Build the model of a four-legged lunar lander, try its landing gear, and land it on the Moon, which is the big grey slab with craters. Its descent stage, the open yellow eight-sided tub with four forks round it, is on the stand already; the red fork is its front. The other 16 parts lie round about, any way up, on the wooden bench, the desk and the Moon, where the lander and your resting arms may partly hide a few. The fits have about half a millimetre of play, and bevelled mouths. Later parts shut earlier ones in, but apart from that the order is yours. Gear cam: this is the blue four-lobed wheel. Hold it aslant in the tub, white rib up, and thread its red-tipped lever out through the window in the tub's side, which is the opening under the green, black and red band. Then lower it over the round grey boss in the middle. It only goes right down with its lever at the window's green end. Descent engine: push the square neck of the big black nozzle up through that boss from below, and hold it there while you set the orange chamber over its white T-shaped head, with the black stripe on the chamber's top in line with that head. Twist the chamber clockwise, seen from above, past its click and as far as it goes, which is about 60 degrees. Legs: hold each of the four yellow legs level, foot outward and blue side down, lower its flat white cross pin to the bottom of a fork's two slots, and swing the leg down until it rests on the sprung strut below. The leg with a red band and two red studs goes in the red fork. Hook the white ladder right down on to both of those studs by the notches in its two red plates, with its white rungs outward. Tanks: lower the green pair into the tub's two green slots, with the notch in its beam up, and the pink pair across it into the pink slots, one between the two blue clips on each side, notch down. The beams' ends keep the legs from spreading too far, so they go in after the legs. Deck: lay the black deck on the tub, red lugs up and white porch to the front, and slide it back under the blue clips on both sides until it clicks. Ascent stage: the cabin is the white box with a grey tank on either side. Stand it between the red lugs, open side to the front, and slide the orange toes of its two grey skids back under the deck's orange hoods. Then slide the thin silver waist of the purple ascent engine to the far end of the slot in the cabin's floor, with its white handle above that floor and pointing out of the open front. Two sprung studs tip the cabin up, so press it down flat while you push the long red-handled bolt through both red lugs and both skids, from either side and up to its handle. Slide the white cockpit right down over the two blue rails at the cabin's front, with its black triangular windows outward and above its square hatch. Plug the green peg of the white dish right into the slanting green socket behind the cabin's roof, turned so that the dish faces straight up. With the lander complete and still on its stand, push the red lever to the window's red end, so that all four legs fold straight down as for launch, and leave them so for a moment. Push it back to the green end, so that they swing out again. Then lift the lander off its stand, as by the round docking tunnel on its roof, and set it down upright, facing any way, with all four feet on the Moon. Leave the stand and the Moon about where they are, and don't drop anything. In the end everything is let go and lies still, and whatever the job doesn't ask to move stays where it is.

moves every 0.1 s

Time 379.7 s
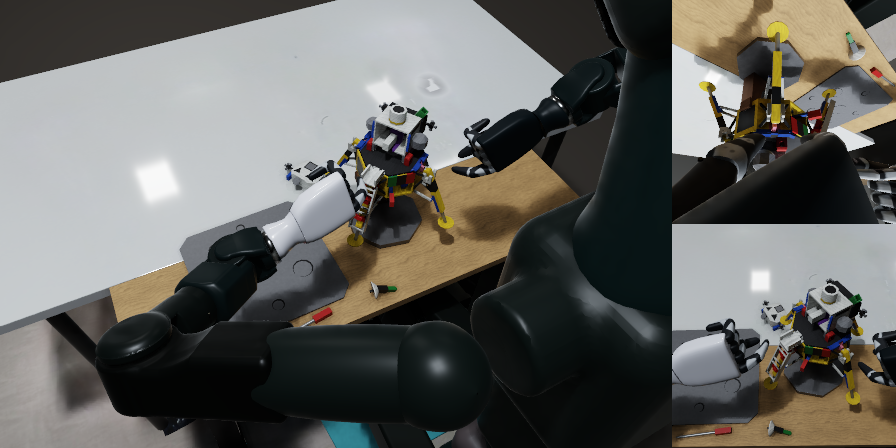C551 R553668418439576523459495409032e648603421 L507667407548527584576439476025e447648316

L494513488493488485500e510535467
L493516488492488485500
L494517488491488485500
L493513489491488485500e512525471
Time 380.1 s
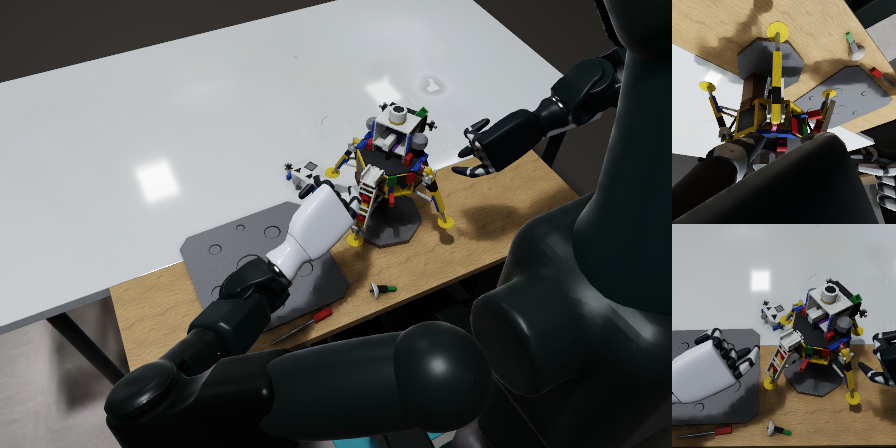C551 R553668418439576523459495409032e648603421 L503671403539527588565424494025e449657306

L492512490491488486500e515527470
L490514489491488485500
L490515489490488485500
L490514489490488486500
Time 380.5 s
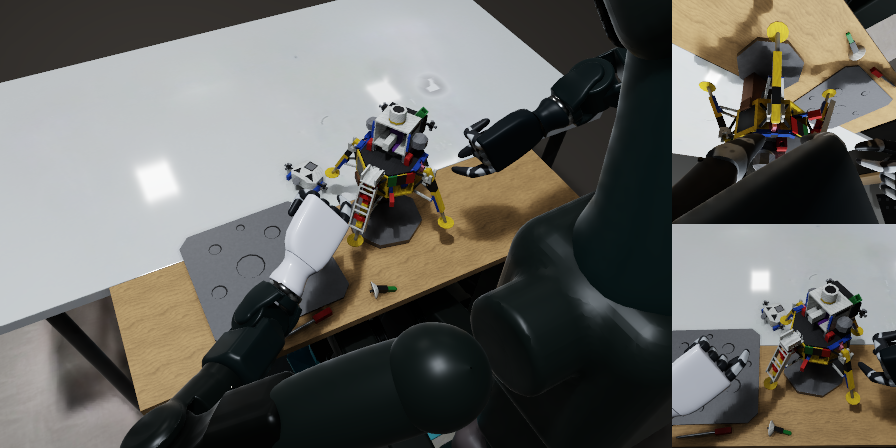C551 R553668418439576523459495409032e648603421 L499675401529531590549414514025e454665296

L491512489490489487500e518521473
L491512489490489486500e521523472
L489513489490488485500
L492516488489489485500
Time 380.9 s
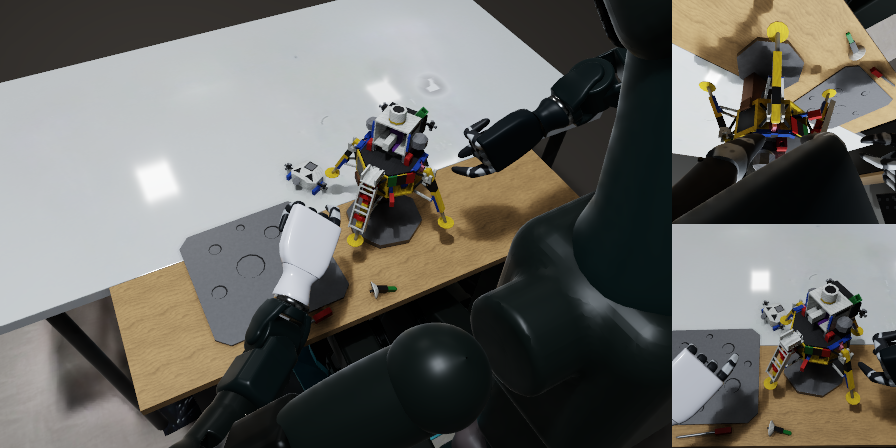C551 R553668418439576523459495409032e648603421 L495679397522539590529410532025e459671288

L493515488489491486500e519516479
L495515488489492486500e522518479
L494515487488491486500
L494516487488491486500
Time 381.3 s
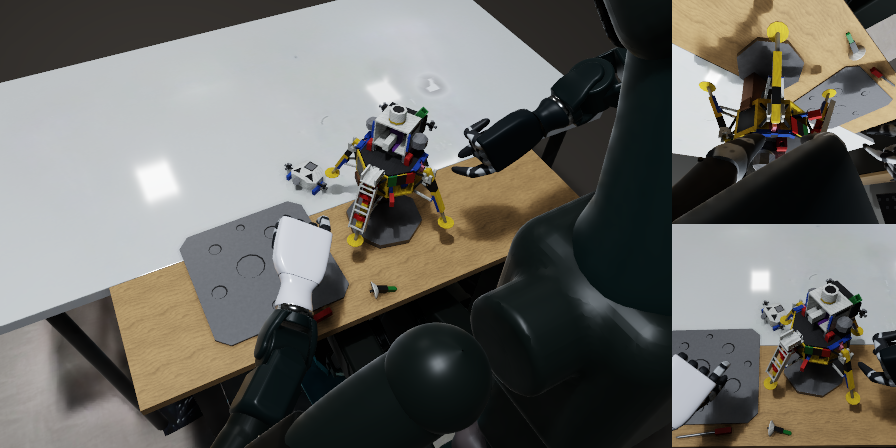C551 R553668418439576523459495409032e648603421 L493684394520549585507413548025e465675282

L493514487489491487500e519513484
L492516487488491487500e522515484
L494517487488492485500
L494517487488493486500
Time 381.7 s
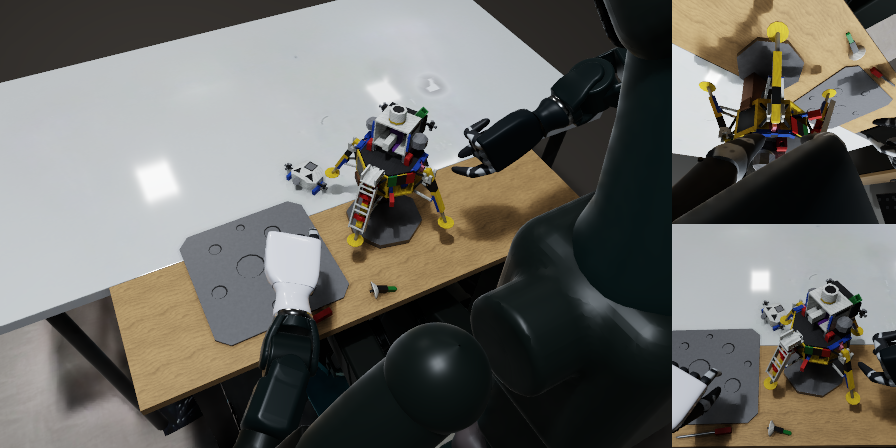C551 R553668418439576523459495409032e648603421 L490690389521558578485423562025e471679277

L493517487487493487500e517510491
L493516487487493487500e520513492
L495515487488493486500
L495515486488494486500
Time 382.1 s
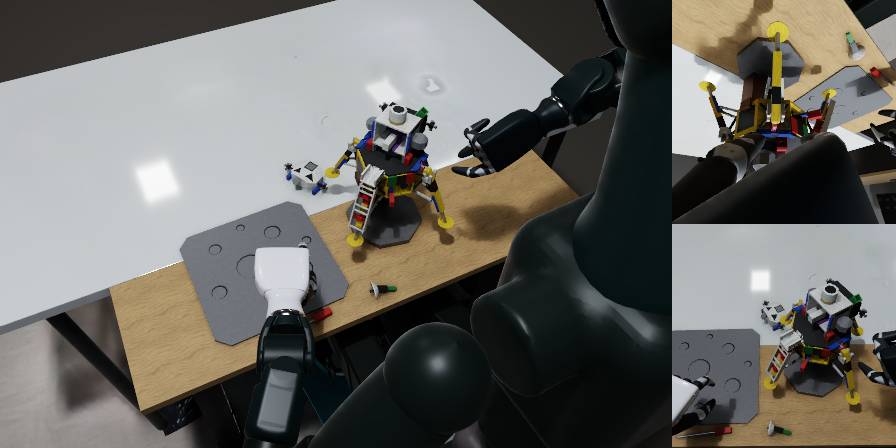C551 R553668418439576523459495409032e648603421 L488697385527567569465440572025e475682275

L494514486488494487500e511506496
L493516484488495487500e513508496
L496516484488495486500
L496518483487496486500
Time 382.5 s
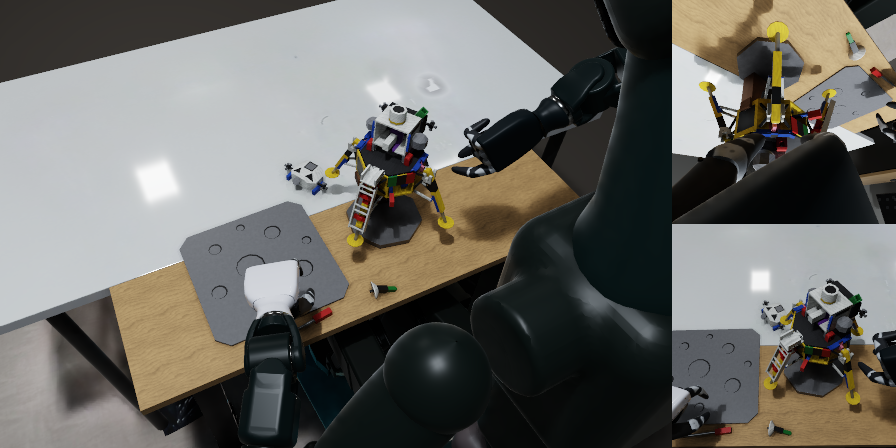C551 R553668418439576523459495409032e648603421 L486702380535572560453458578025e478683274

L494518483487496486500
L491519483487496487500e506504500
L489519484487496488500e508507503
L496520490490497489500
